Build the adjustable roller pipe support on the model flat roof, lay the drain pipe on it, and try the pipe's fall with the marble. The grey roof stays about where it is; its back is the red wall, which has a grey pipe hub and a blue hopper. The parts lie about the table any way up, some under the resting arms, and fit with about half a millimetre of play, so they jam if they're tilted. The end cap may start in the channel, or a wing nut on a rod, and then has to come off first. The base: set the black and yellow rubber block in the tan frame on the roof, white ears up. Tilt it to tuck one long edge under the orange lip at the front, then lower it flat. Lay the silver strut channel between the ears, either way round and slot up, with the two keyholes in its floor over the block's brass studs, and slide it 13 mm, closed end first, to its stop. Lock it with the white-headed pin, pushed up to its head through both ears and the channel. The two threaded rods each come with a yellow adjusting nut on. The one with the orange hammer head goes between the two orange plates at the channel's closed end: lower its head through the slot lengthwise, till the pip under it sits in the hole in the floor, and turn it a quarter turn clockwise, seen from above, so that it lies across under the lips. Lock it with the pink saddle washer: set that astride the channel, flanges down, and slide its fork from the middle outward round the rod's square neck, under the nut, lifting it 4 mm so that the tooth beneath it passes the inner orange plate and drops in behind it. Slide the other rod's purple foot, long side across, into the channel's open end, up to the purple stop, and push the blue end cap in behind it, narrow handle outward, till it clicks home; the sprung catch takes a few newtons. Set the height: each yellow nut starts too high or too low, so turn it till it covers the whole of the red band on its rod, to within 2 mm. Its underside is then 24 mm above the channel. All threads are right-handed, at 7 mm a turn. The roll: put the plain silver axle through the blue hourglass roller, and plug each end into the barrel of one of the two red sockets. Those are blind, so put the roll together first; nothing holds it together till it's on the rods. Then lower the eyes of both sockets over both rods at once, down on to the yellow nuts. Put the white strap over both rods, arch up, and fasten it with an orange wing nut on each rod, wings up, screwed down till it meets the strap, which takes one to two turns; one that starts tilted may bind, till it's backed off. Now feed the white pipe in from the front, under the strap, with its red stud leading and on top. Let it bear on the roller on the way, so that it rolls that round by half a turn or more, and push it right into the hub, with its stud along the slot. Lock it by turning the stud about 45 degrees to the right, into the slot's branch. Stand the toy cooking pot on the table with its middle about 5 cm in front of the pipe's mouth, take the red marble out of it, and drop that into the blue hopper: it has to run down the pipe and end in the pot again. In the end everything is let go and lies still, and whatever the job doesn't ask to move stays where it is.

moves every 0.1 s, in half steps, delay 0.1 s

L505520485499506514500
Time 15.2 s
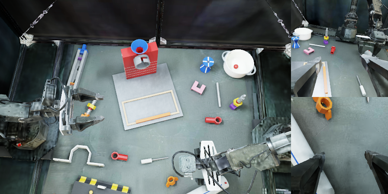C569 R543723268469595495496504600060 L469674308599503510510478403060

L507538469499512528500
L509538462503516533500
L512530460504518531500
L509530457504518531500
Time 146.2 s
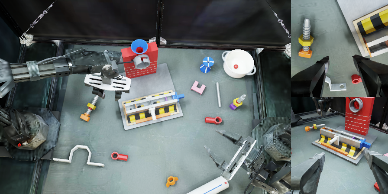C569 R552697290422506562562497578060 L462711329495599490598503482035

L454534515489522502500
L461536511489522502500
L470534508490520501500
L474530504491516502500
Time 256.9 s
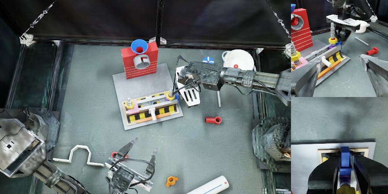C569 R535724335501600502525501403011 L500691284549508587587493451058

R475494482500496506490
R470492479501494507490
R468494480501494507490
R466492477500494508490
R469492477500494508490
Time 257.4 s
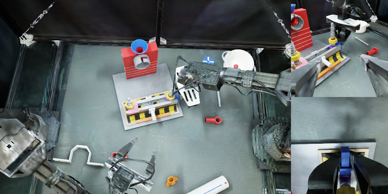C569 R535724335501600502526502403011 L500691284549508587587493451058

R500500500500500500490
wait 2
R497500497
R497500497500500500514
R497500497500500500513
R497500500500500500510
R500500500
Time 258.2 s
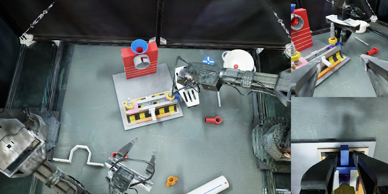C569 R534724335501600502526502404022 L500691284549508587587493451058

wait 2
R503452500
R506408497
R502396496500496500500
R499412493500494500500
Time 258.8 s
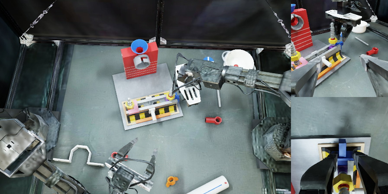C569 R535714334502600501526501404022 L500691284549508587587493451058

R485418495500484497515
R471412494501474499515
R452410498503468506518
R438420497501468510511
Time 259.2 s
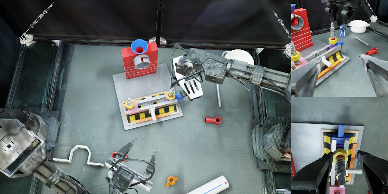C569 R530700333502600502539501408041 L500691284549508587587493451058

R449476492498474507507
R465526488497482503500
R482556489499490501500
R495560494500494500500
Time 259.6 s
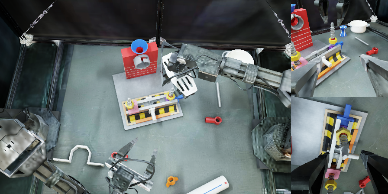C569 R522700332498600501549502413047 L500691284549508587587493451058

R503560494
R507546496
R509536495
R507532493
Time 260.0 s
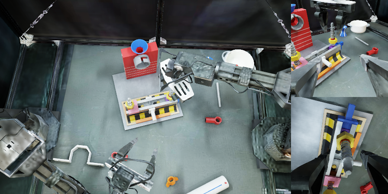C569 R522707332498600501549502413047 L500691284549508587587493451058

R509532495499498496500
R507528496
R509526495
R507522496
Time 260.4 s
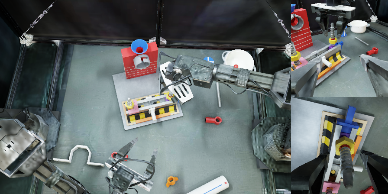C569 R523711332498600501549502413047 L500691284549508587587493451058

R506520497
R501518499
R499518499
R501512499
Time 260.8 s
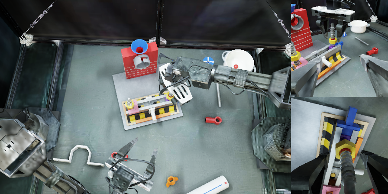C569 R522714332499600501549501413047 L500691284549508587587493451058

R501506499
R504504499
hold
R503502497
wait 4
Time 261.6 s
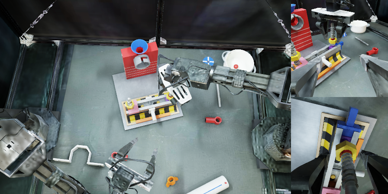C569 R522715332499600501550501413047 L500691284549508587587493451058

R503502497
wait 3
R500498500501498501460
R500498500501500501460
R499498501501500501466
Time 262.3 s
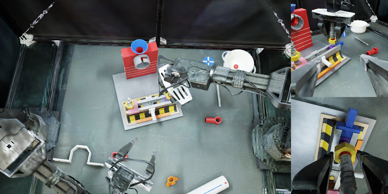C569 R523715332500600501550501414029 L500691284549508587587493451058

R500498500499500501471
R500498500499500501471
R500498500500500500471
hold
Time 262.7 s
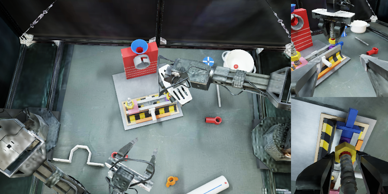C569 R523715332499600501551501414029 L500691284549508587587493451058

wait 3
R500498500500454500490
R500496500500408500490
R499496501500384500490
R499498501500380500490
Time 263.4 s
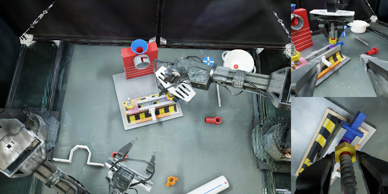C569 R523715331499600501579501439029 L500691284549508587587493451058

R497498503500380500490
R496496504500380500490
R496498504500380500490
R493498504500378500490
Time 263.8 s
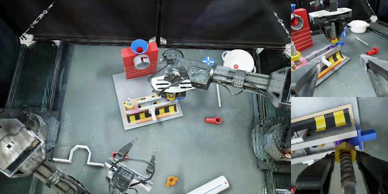C569 R524715332499600500597501524029 L500691284549508587587493451058

R493498504500378500490
R491498502501380501490
R491500502501380501490
R489498502501378501490
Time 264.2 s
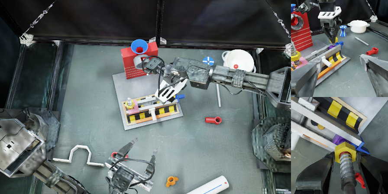C569 R525714332499600499559501581029 L500691284549508587587493451058

R490498501500378500490
R490500501500378500490
R490498501500378500490
R489498499501378501490
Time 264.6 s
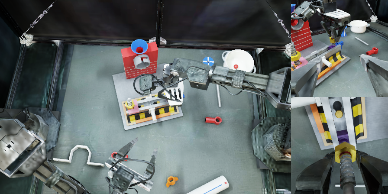C569 R525714333501600499472502596029 L500691284549508587587493451058

R489496499501378501490
R490498495500378500490
R493498498500378500490
R493496498500378500490
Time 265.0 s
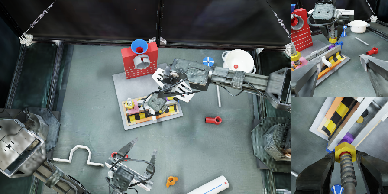C569 R523714334501600500411501546029 L500691284549508587587493451058

R496498496499378501490
R496498496499378501490
R496498496499380501490
R497496497500380500490
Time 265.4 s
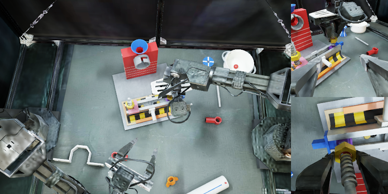C569 R523714333501600501405501467029 L500691284549508587587493451058

R499496496500380500490
R499498496500378500490
R500498497499424501490
R500498497499472501490
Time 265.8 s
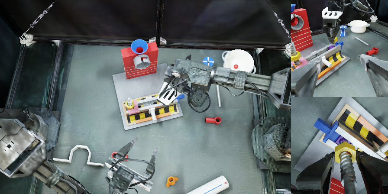C569 R522714333500600502450501414029 L500691284549508587587493451058

hold
hold
hold
R499500499500500500519 L498494518492494494500
R499500499500500500519 L495490534484486488500
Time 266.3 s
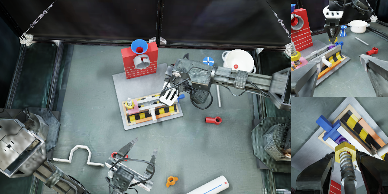C569 R522714332500600501451501413031 L500691285549509587587493452058

R501470499499500499516 L494492544478478488500
R504440499 L495494542475476487500
R501434501500500497500 L496496531479482489500
R493426504501502501500 L496492528481482488500
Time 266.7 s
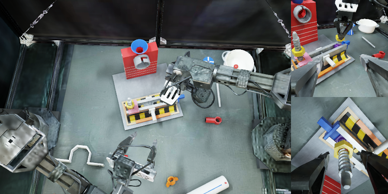C569 R523707331502600500451501413047 L499692292538517591592482465058

R488422505503502506500 L496490528479482486500
R487416506502502509500 L494490529477480486500
R485420498499512514500 L494490535474476483500
R484426488498520518500 L492492539471474483500
